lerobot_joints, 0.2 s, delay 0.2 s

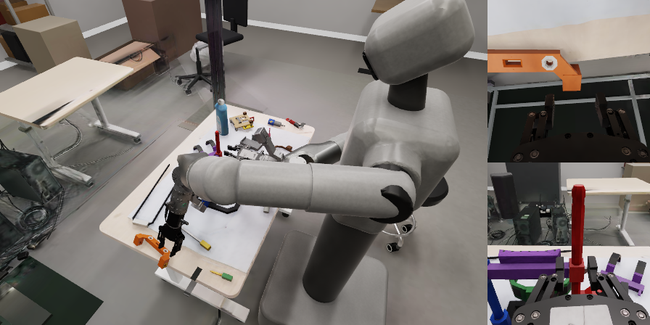R joints 10 20 -60 -103 17 1 -58, 467 -30 197, 100 5 1, 5 -100 2, 25. L joints -91 19 137 -65 -12 39 -64, 501 336 61, 7 54 -84, -99 13 1, 44. Camera 95 614 844, 32 -65 -69, -90 -44 0
{"right_j1.pos": 9.7, "right_j2.pos": 19.7, "right_j3.pos": -59.6, "right_j4.pos": -102.5, "right_j5.pos": 17.2, "right_j6.pos": 1.2, "right_j7.pos": -57.7, "right_grip.pos": 35, "left_j1.pos": -91.2, "left_j2.pos": 19.2, "left_j3.pos": 136.7, "left_j4.pos": -64.7, "left_j5.pos": -11.7, "left_j6.pos": 39.2, "left_j7.pos": -63.8, "left_grip.pos": 63}

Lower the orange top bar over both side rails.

{"right_j1.pos": 9.7, "right_j2.pos": 19.7, "right_j3.pos": -59.6, "right_j4.pos": -102.5, "right_j5.pos": 17.2, "right_j6.pos": 1.2, "right_j7.pos": -57.7, "right_grip.pos": 36, "left_j1.pos": -89.7, "left_j2.pos": 20.0, "left_j3.pos": 135.4, "left_j4.pos": -66.6, "left_j5.pos": -4.7, "left_j6.pos": 40.2, "left_j7.pos": -64.8, "left_grip.pos": 63}
